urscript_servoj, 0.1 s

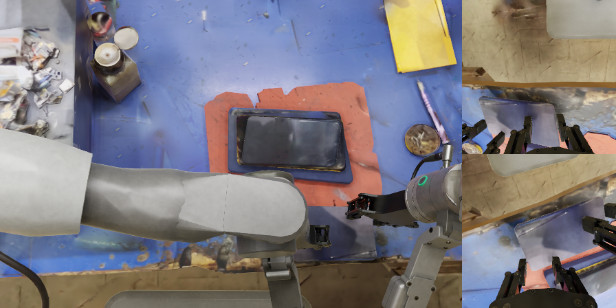R joints 37 70 -69 -114 -42 -31 50, 287 -224 48, 5 26 -96, 18 95 26, 35. L joints -68 8 104 -98 23 8 -62, 249 -131 49, 0 -27 -96, -3 96 -27, 35. Camera 143 -7 875, 27 -3 -96, -1 -100 3
servoj([0.6426, 1.2301, -1.1970, -1.9944, -0.7385, -0.5475, 0.8682]) # right
rq_move(130) # right
servoj([-1.1836, 0.1339, 1.8153, -1.7104, 0.3976, 0.1422, -1.0789]) # left
rq_move(133) # left

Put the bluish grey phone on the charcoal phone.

servoj([0.6998, 1.1495, -1.1716, -1.9430, -0.6732, -0.5718, 0.9236]) # right
rq_move(135) # right
servoj([-1.2245, 0.1757, 1.7747, -1.6856, 0.3731, 0.0626, -1.0692]) # left
rq_move(136) # left
